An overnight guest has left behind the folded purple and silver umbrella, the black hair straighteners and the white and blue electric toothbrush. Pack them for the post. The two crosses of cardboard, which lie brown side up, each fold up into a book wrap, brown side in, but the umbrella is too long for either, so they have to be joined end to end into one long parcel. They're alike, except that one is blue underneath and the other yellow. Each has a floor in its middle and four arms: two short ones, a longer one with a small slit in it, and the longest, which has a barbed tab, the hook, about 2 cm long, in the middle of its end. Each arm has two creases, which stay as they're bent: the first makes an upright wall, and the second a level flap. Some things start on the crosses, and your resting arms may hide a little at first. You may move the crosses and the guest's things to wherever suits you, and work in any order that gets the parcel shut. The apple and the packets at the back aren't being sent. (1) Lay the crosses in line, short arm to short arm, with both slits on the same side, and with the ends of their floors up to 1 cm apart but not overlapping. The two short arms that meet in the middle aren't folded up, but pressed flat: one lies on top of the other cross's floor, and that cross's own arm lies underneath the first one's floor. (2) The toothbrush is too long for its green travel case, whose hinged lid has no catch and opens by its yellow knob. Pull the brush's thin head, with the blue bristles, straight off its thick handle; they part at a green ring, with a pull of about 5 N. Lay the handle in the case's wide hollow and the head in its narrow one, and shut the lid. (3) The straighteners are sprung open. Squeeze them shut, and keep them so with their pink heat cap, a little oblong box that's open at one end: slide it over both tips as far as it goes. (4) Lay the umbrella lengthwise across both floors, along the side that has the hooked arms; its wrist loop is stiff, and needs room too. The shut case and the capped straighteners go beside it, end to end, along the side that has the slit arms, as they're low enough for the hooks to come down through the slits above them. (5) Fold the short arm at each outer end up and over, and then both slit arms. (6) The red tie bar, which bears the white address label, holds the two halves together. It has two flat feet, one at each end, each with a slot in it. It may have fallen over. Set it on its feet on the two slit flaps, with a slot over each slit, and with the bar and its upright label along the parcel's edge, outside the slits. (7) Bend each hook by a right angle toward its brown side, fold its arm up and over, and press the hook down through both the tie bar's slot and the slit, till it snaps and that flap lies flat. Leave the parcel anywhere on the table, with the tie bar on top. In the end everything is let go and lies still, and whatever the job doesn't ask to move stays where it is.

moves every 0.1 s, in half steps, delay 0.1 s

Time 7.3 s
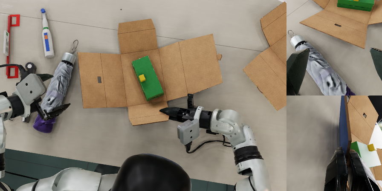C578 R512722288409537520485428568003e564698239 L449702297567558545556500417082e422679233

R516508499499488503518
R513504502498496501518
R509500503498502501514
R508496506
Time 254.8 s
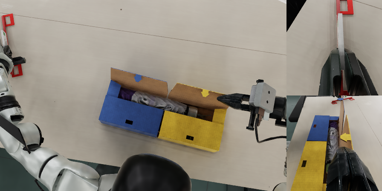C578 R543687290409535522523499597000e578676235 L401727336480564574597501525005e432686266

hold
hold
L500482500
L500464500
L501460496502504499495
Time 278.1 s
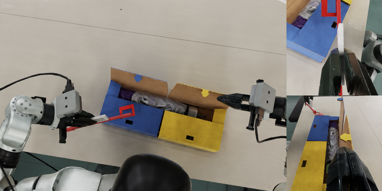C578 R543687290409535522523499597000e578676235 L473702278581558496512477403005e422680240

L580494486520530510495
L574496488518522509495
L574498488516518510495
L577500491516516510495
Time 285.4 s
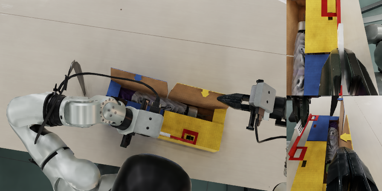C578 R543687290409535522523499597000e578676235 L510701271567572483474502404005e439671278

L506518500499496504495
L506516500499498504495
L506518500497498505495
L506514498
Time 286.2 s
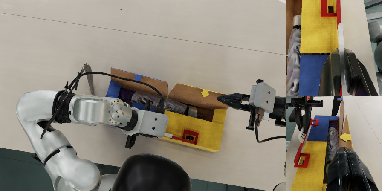C578 R543687290409535522523499597000e578676235 L511706271564575484476499403005e443674281

hold
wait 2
L500504500
L497512499501500502495
L497516499
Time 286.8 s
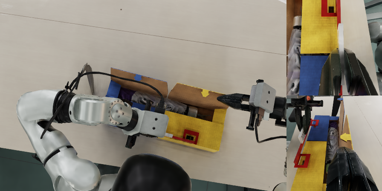C578 R543687290409535522523499597000e578676235 L511707272564575484476500403005e443674281

L499514498
L500512500
L502514499
L501510497
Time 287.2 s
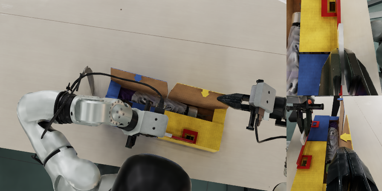C578 R543687290409535522523499597000e578676235 L511709272563576485477500403005e443675281

L501504496
L499500496500504500514
L499500496500504500509
L499500498502502499506
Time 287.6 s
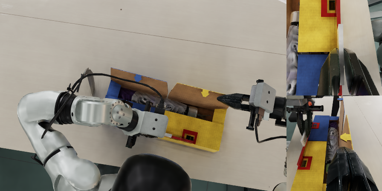C578 R543687290409535522523499597000e578676235 L511710272563576484476500403011e443676280

hold
hold
hold
hold
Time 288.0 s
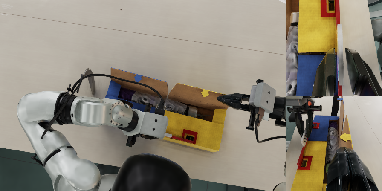C578 R543687290409535522523499597000e578676235 L511710272563576484475501403014e442676280

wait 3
L494482502
L487462504
L482448504
L482446502
L487466500
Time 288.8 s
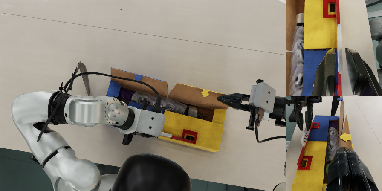C578 R543687290409535522523499597000e578676235 L509704272563576485475502403014e441672280

L494484500
L499496498
hold
hold
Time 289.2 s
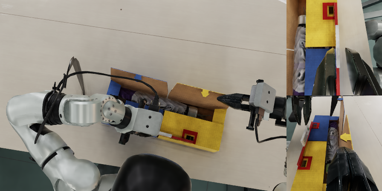C578 R543687290409535522523499597000e578676235 L508701272563576484475501403014e440669279

hold
hold
hold
hold
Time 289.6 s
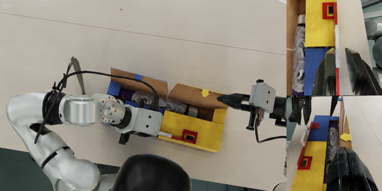C578 R543687290409535522523499597000e578676235 L507701272563576484475501403014e440669279

hold
R498500520499510496500 L494478521498496494486
R496500539497520492500 L489456542498492488486
R492500553494526489500 L487440561501488483500
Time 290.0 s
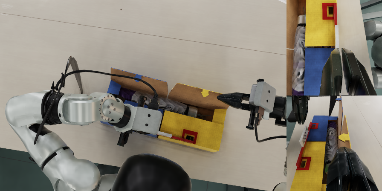C578 R543687292410536525526499597000e578676235 L507699274564575484476499403002e439669278

R494504538495520491500 L492454545502492487500
R495506529495516491500 L489462550501492485500
R496506527497514492500 L484468560501490483500
R496504531497514492500 L480462578501486478500
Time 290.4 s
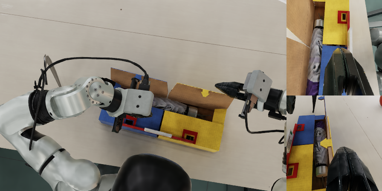C578 R542687299415541534537499593000e577675237 L505691282571569487483500402000e435666274

R496506520498510494500 L489470556503490484500
R497510511498506494500 L486482559503490482500
R499514504 L482492567502488480500
R499516504 L475494584503484476500
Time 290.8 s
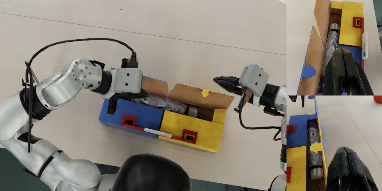C578 R542688302418543538542499591000e577674239 L502688293579561492490499401000e433667272

R499514503 L483490563505488484500
R499518503 L484490560505490484500
R502526499 L482492567502488480500
R499526498 L482496565500488481500
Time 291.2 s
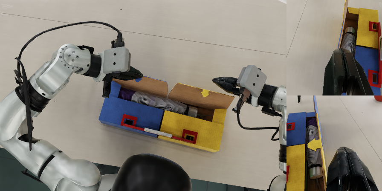C578 R542690302419544538542499591000e577675238 L499687304586551499498500400000e433670272

R494514477 L484504547500492487500
R487504454 L489508529502496493500
R480500433 L493518517
R474500428 L494526508
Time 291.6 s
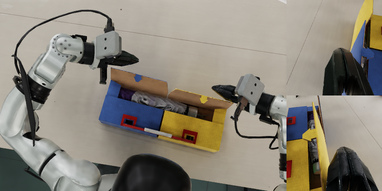C578 R542694297420545539544500590000e578677233 L497688313590543503504499400000e434673273

R472510429503494503500 L497528497
R471516432505488503500 L499524490
R473526437505482503500 L493512466504510501500
R478532440504478501500 L488498445504520501500
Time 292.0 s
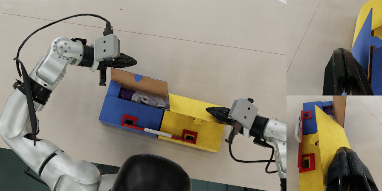C578 R538698284418545537541501591000e580676222 L496694312590544503504498400000e433675272

R482546445504484501500 L487494429504520499500
R485556448502492499500 L491496421503518497500
R491538465 L493506422504512494500
R494518483 L496510425506510494500
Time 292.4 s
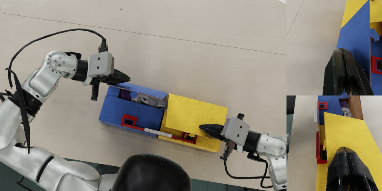C578 R535706275415543531535500594000e580678216 L491697302589546497498497400000e429671265

R498506494 L501512434508508491500
R499506496 L508506447510508491500
R499506496 L512498460509508489500
R499506496 L511490477510508491500
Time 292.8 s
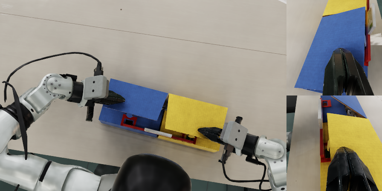C578 R535707274415543531534499594000e579678215 L489703291589546495497496400000e426663259

R499506496 L508498485509506495500
R499504498 L503510484506504498500
L500518481
L500518481
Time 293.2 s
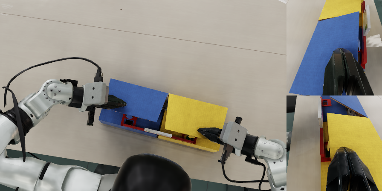C578 R535707274416544531534499594000e579678215 L489703289590543496495501400000e425664257

L499518479
L499518477
L499518479
L500516481
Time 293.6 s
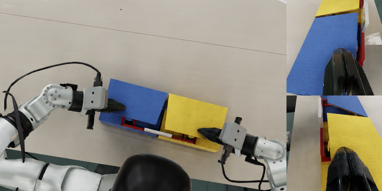C578 R535707274416544531534499594000e579678215 L489706287590543496495502400000e424666256

L501510485
L500506487
L501504489
L501504489
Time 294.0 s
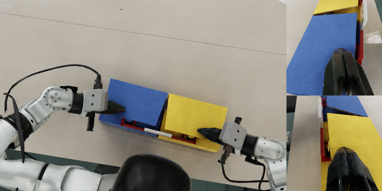C578 R535707274416544531534499594000e579678215 L489707286590543496495502400000e424666255

L501504491
L501504491
L501502491
L502502493
hold
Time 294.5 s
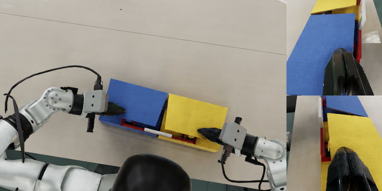C578 R535707274415544531534500594000e579678215 L489708285590543495495501400000e424666255

hold
hold
hold
R498508494 L499510496
R499516492 L498518494
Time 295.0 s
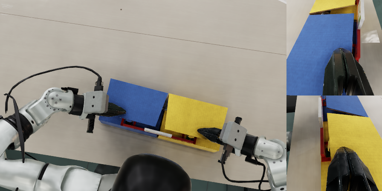C578 R535707274416544531534500594000e579678215 L489708285590543495494501400000e424666255

R497516491 L498518494
R498516494 L496520495
R499516496 L495520497
R499518496 L496520499
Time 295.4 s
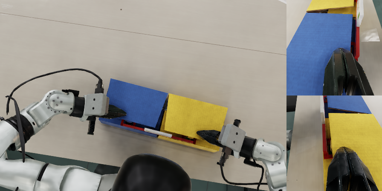C578 R535710273415544531534500594000e579679214 L489710284590543494493501400000e424668255

R499518496 L496522499
R499518496 L497524497
R499518496 L497522499
R499512498 L496516499
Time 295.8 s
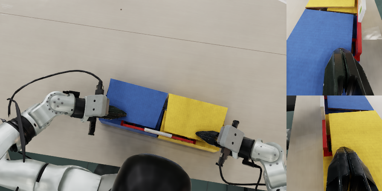C578 R534712273415543531534499594000e579681214 L489712284591542495493502400000e424671255

R501512497 L493514498497498505500
R501508496 L495508497
R501506497 L496508499
R501506497 L496508499
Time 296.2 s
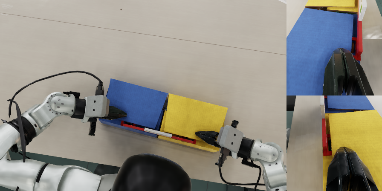C578 R534713273415543531533499594000e578682214 L489713284591542495494502400000e424672254

R501506497 L496508499
R501506497 L496508499
R501506497 L496508499
R501506497 L497506499
R501506497 L497506499
R501504497 L497506499
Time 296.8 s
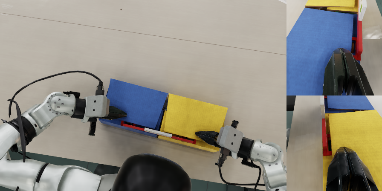C578 R534713273415543531534498594000e578681214 L489713284591542495494502400000e424672254

R501504497 L497506499
R501504497 L497506499
R501504497 L497506499
R499504498 L497506499
R499504498 L497506499
R501504497 L497506499
R501504497 L497506499
R501490497 L497490499
R501474497 L497476497
R507468496 L494468500
R508464497 L495462504
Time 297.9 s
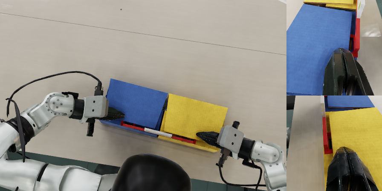C578 R535713272417546530535501594000e579680213 L487713283589546495494500400000e424669254

R518454496508496504526 L484454509505502490526
R531448492509496503526 L473444515509502489526
R549438488510498505540 L458432520511502488540
R559432487510498505531 L445430518510502492531
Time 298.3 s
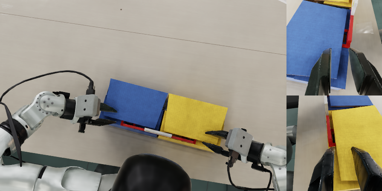C578 R540709269417548529534503594029e579675211 L482710282588546494495496400029e423666251

R563426487512498504540 L437428519510502492540
R566426489512498504533 L434428516510502492533
R543444496512498504519 L458446514510502492519
R518460504514500504505 L484466508508502493505
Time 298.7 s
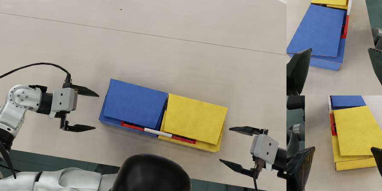C578 R551701265416547528534504594079e579668209 L471701284589546494495497400079e421668244

R503476508511498503500 L501480504507502496500
R498480507511498501500 L504482505506502494500
R499480509511498501500 L504484505508502493500
R498484507509500501500 L506484504508502493500
